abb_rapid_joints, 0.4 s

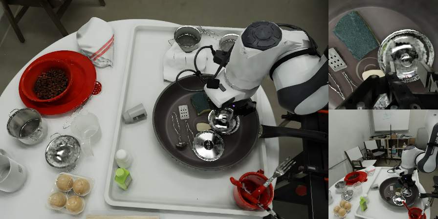R joints -27 26 11 -146 -29 171 -70, 424 -69 56, 2 1 -100, -99 12 -2, 38. Camera 557 303 785, 6 -45 -89, -99 -13 -1
MoveAbsJ [-27.0,25.9,11.4,-146.4,-28.9,171.4,-70.4], vmax, fine, tool0;
g_MoveTo 38.3;

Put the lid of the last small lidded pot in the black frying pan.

MoveAbsJ [-41.6,6.1,30.5,-151.2,-6.7,156.0,-87.4], vmax, fine, tool0;
g_MoveTo 88.3;
